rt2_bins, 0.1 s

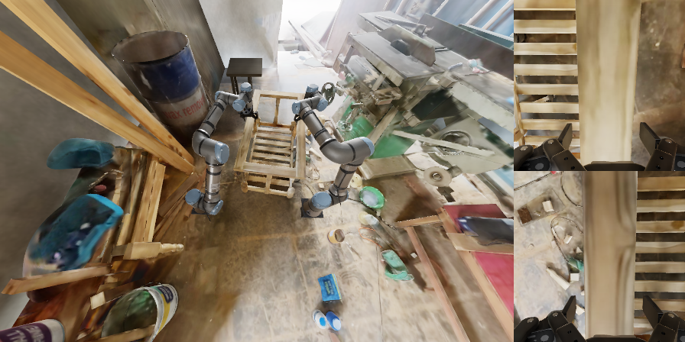R 614 -363 511, -4 -2 -100, 12 99 -3, 87. L 660 80 503, 6 -4 -100, 12 99 -3, 87. Camera -329 -19 1390, 49 2 -87, 3 -100 -1

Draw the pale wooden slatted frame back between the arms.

0 127 128 126 128 128 128 0 128 128 126 128 128 128 1
